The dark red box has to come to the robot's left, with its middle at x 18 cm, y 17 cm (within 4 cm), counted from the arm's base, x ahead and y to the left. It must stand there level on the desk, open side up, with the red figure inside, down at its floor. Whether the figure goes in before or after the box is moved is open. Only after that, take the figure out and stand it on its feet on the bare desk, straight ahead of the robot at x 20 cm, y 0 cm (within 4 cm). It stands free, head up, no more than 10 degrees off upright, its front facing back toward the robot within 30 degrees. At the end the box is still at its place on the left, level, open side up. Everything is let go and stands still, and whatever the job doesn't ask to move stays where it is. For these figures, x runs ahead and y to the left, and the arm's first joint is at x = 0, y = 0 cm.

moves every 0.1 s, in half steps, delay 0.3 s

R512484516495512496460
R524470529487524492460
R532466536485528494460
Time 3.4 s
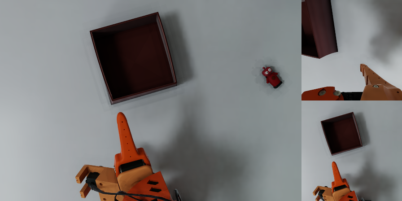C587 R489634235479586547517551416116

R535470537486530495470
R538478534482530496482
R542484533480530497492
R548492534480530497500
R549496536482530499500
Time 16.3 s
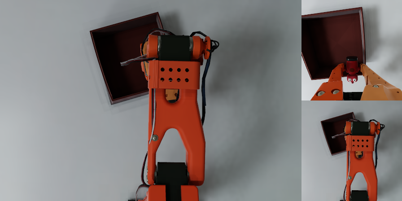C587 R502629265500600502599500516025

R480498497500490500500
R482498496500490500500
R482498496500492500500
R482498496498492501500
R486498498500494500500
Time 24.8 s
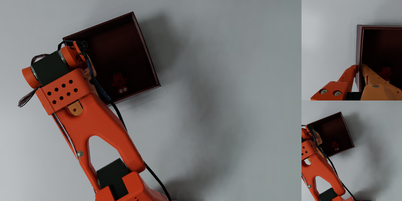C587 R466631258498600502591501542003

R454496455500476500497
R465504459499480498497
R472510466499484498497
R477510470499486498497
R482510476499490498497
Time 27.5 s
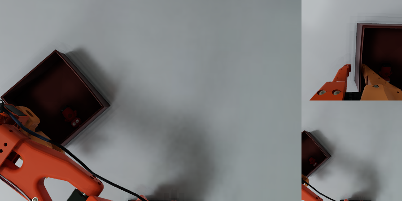C587 R450638240500600499574501567014

R532488523516500518505
R544504515514500512500
R541500515516502511500
R534502512514500509500
R528502507513500508500
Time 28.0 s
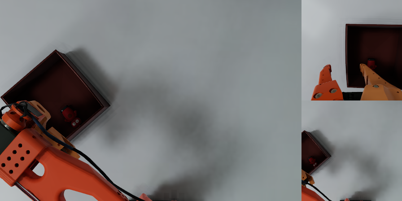C587 R455629244489599509574502567044

R522500506510500507500
R519498506508500504500
R518498507508500504500
R518500507509500506500
R518500507508500504500
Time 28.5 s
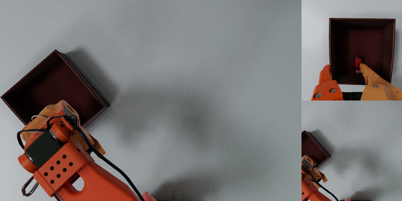C587 R462629246481596521575501567044

R516500505507500502500
R511498504
R504498502
hold
R502498503
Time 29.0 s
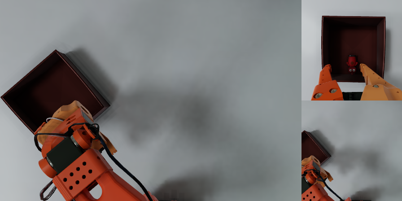C587 R465630247478594526575499566044

R502498503
R502498503
hold
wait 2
R501524502
R503546500500502500500
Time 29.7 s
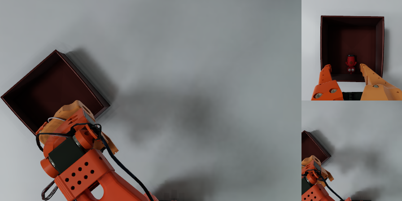C587 R466629247478594527575499567044

R505550496496504498500
R504542495495504496500
R504532495
R503522498
R502518499
R502518496
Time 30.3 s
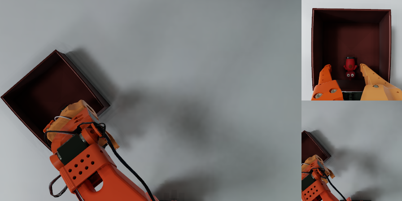C587 R466638248477593528575498566044

R502520496
R503520498
R502518496
R502518496
R503514498
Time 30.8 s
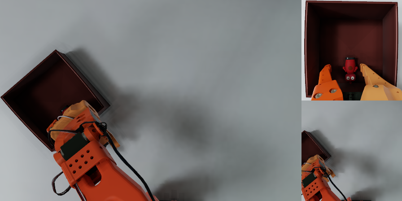C587 R466642248477593528575498566044

R503508498497502500495
R504508495496502498495
R504506495496502498493
R505508494495502496493
R505508494495502496493
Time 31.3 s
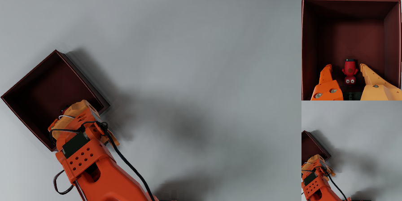C587 R465644248476593529575498566042

R504506495496502498493
R502504496496502498493
R502504496496500498493
R502504496499500498493
R502502499499500498493
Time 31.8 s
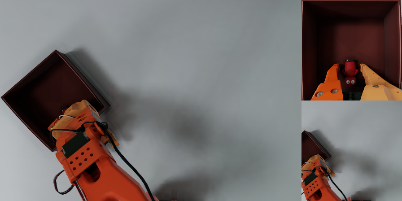C587 R465644248476593529576499565031

R502502499499500498493
R502502499499500498493
R500500500500500500493
R500500500500500500493
R500500500500500500493
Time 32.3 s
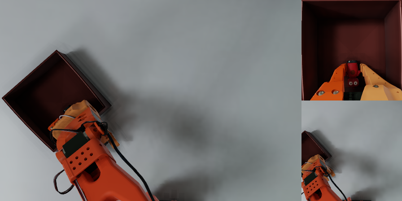C587 R465644248477593529576499565019

R500500500500500500495
R500500500500500500495
R500500500500500500507
hold
hold
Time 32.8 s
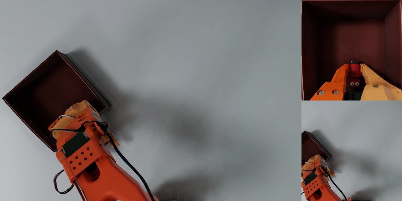C587 R465644248477593529576499565017

hold
R493488508
R486478518
R482450523505500504500
R481424524509500508500
R481404522512500509500
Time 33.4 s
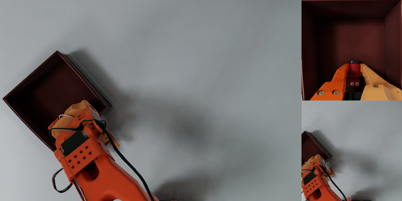C587 R466644248479594526576499565017

R486400515510500507500
R488434514512500509500
R491470512510500507500
R495486506506500505500
R493486508506500505500
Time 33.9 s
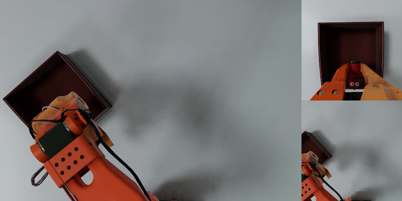C587 R464628250480595525576499565017

R493486508508500507500
R493484508508500507500
R496490505505500504500
R495492504
R498496501
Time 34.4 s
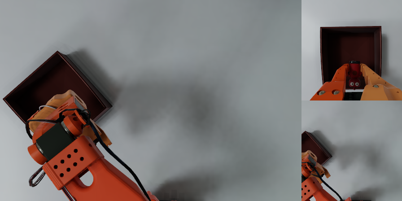C587 R464627250479595525576499565017

hold
hold
hold
hold
R500500500491540512500
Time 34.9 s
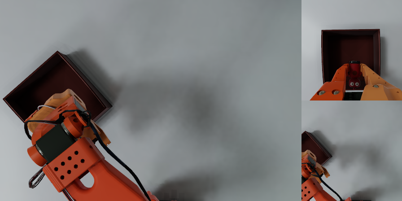C587 R463626251478594527576499565017

R500500500481582524500
R500500500478592527500
R500502500478592527500
R500502500478590527500
R500502500478590527500
R500502497478590527500
R499502496478588527500
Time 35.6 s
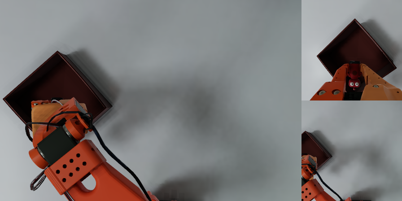C587 R464625251478593528595528483017

R498502497478590527500
R499504498478590527500
R499502498478588527500
R499502498476590525500
R498502497476590525500
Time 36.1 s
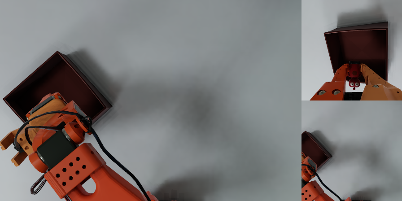C587 R464625251477593528543535417017

R498502497476588525500
R497502500476590525500
R497502500476590525500
R518500511498554521500
R542500526519522516500
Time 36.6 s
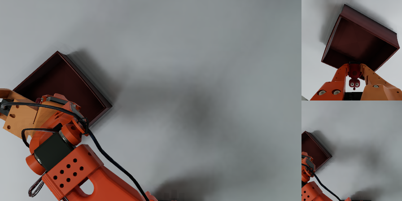C587 R464625251476593528445511417017

R553504528524522512500
R550508520521524512500
R550508517521524512500
R552508516522524509500
R552506516522524509500
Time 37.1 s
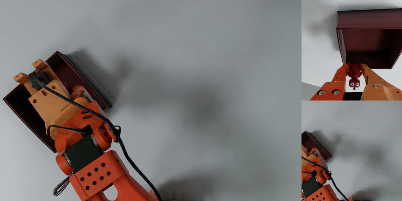C587 R472625257472584546419505442017

R552506513522526509500
R553506508523526508500
R552506506525524506500
R552512503524524505500
R553516501524526505500
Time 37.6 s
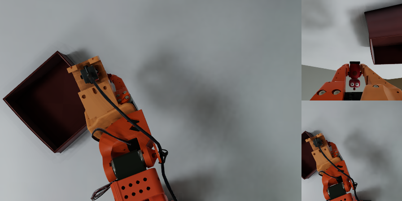C587 R485626261477570567408507462017

R549528496520524503500
R547538493516522501500
R537544490508518501500
R528538491507514500500
R525534496507512500500
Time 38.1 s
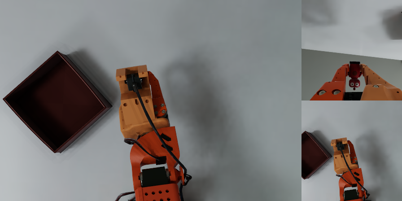C587 R498628262492549587401509486017

R523530498510512500500
R516528498507508500500
R512526499
R508520501502504499500
R506512501
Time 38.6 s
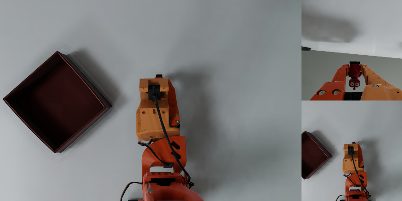C587 R505638261502541591400509499017

R503512500
R503514500
R503516500
R501514502
R503510500
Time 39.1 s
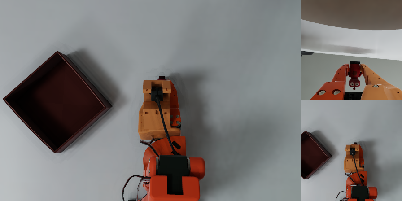C587 R506641261504540591400509500017

R503506500
hold
hold
hold
R502504499
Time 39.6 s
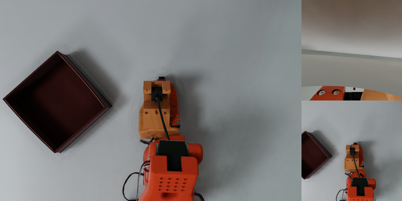C587 R506644261504540592400509500017

R500506500
R500504500
R500504497
R500504497
R500504497
R500504497
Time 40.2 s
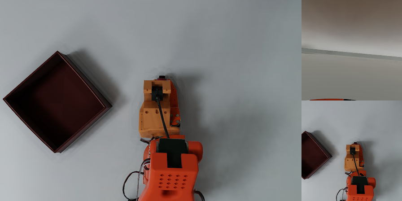C587 R506644261504538592400509501017

hold
hold
R502502499498500501525
R500502500500500503525
R500498500501500502517
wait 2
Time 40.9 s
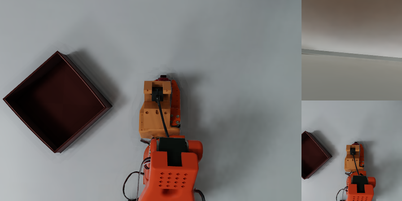C587 R506644261504539592400509501031

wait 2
R489492496499494498500
R480484493498488497500
R482480489490490497500
R489478486483494498500
R495480486484496499500
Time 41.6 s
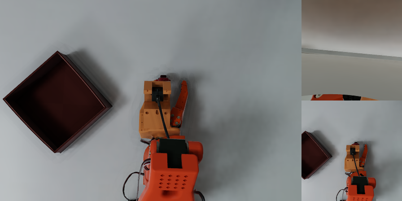C587 R505643261502539592400509499041

R494480489489496498500
R494484489489496498500
R494484489490496500500
R497486490490498500500
R501484492490500500500
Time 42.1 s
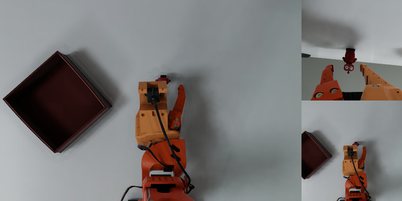C587 R504638258501550587400509496041

R507480492487504500500
R510474497490504500500
R522470499487512500500
R529470496483516500500
R525476496487514500500
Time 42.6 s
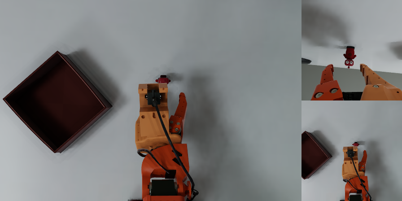C587 R504635255502562579400508496041

R516484498493508500500
R513490498493506500500
R513492498491506502500
R512492496491506502500
R510494497493506500500
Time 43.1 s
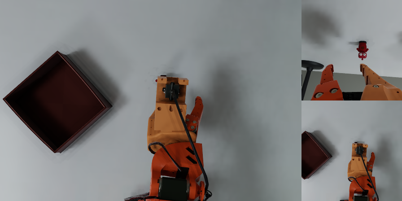C587 R510630254510571569400507507041

R506496501
hold
hold
hold
hold
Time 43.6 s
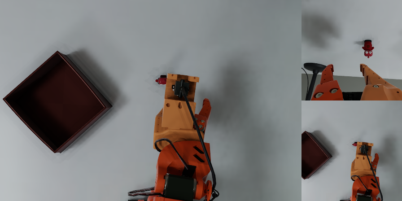C587 R512628253512574566401507511041

hold
hold
hold
hold
hold
hold
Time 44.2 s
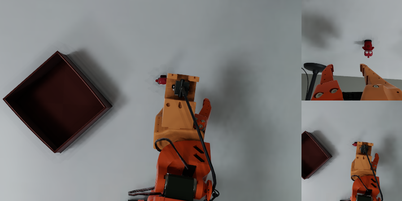C587 R512628253512574566401507510041

hold
hold
hold
hold
hold
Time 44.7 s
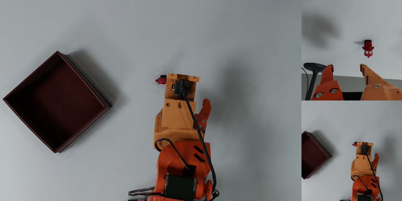C587 R512628253512575566401507510041

done
